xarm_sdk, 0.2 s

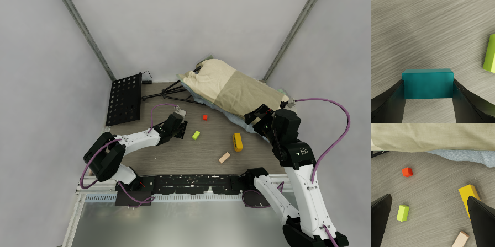R 230 -282 273, 88 -6 -47, -31 -82 -47, 87. L 292 69 64, 64 -30 -71, -40 -92 2, 50. Camera -110 12 854, 49 2 -87, -1 -100 -3
right.set_servo_cartesian([229.7, -282.2, 273.1, -135.0, -47.9, -57.4])
right.set_gripper_position(850)
left.set_servo_cartesian([292.1, 68.7, 63.8, 178.0, -44.7, -22.2])
left.set_gripper_position(487)

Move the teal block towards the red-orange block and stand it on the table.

right.set_servo_cartesian([229.8, -282.2, 273.2, -135.0, -47.9, -57.5])
left.set_servo_cartesian([296.0, 79.9, 41.5, 179.8, -44.7, -20.0])
left.set_gripper_position(81)
